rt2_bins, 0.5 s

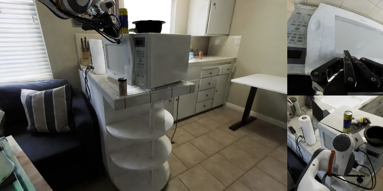R 646 25 272, 63 2 -78, -4 100 0, 1. Camera 59 -628 271, 73 58 -36, 62 -78 -1

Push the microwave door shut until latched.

0 140 124 128 128 126 127 254
